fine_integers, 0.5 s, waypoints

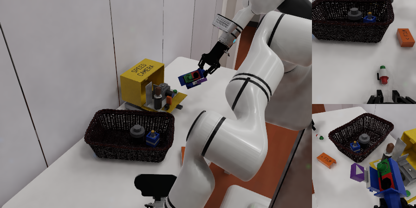R 291 -153 186, 34 55 -77, 90 -44 9, 28. L 181 367 33, 35 -61 -71, -87 -49 -1, 23. Camera -50 783 731, 42 -70 -58, -86 -51 0
29095,-15338,18579,-22709,-14721,-8928,2795,18055,36670,3328,22388,-13148,9314,2348

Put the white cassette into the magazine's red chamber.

29095,-15326,18585,-22703,-14729,-8919,0,19395,33831,1928,22416,-13033,9355,2214
